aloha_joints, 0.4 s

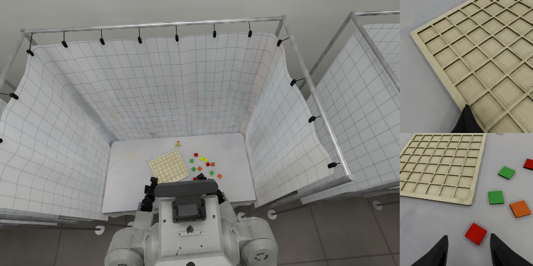R joints 34 -12 17 122 4 -33 17, 334 -29 65, 62 52 -58, 57 -81 -11, 43. L joints -39 14 -1 -118 0 26 7, 357 239 19, 77 -13 -62, -25 -96 -11, 0. Camera 37 -30 1355, 44 -3 -90, -7 -100 0
[-0.674, 0.241, -0.013, -2.059, -0.008, 0.458, 0.121, 0.00, 0.597, -0.215, 0.299, 2.137, 0.065, -0.572, 0.296, 0.48]

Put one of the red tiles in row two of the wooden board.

[-0.674, 0.241, -0.013, -2.059, -0.008, 0.458, 0.121, 0.00, 0.452, -0.272, 0.306, 2.057, 0.144, -0.500, 0.621, 0.48]
